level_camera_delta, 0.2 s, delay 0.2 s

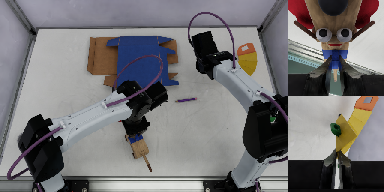R 297 730 461, 49 67 56, 70 -69 22, 2. L -40 752 205, -13 99 6, 90 10 42, 12. Camera 869, -1 91 42, 100 1 0

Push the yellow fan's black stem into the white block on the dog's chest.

R489482464486455508498 L506486512502545489488
